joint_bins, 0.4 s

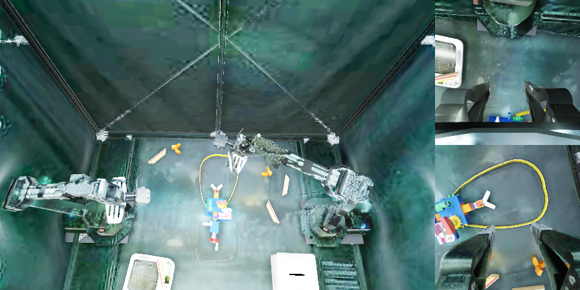R joints -29 5 -2 5 64 -11, 200 -50 234, 12 36 -93, 95 -31 0, 38. L joints -2 -43 26 1 101 -7, 3 330 274, 1 -8 -100, 100 7 1, 44. Camera -226 20 1231, 44 -2 -90, 1 -100 2

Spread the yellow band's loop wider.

128 128 128 128 128 128 194 141 152 120 124 111 85 160
